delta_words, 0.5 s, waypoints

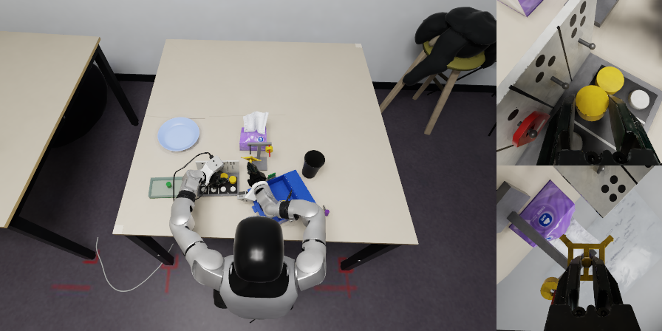R 22 959 535, -30 19 93, -69 -72 -8, 10. L -87 1034 520, 62 68 39, 54 -1 -84, 29. Camera 1077, 1 87 48, 100 -1 0

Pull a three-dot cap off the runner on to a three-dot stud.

R left 1 close 10 L right 2 away 1 cw 1 close 29
